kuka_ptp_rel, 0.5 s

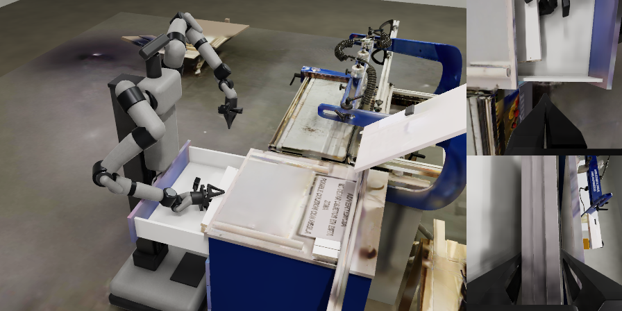R joints 42 44 -23 -121 -84 -4 18, 269 -27 -99, 79 59 -17, 22 -1 98, 59. L joints -75 107 -102 -132 5 4 -45, 201 255 83, 6 -34 -94, -100 -3 -5, 0. Camera 862 -1441 1166, -29 77 -56, 94 35 0

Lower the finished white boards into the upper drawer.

R: PTP_REL {A1 0.78, A2 4.91, A3 0.15, A4 -7.57, A5 8.54, A6 1.92, A7 -12.06}
R: GRIP(89.7)
L: PTP_REL {A1 -0.17, A2 4.14, A3 -4.72, A4 -1.75, A5 -4.37, A6 -2.35, A7 1.85}
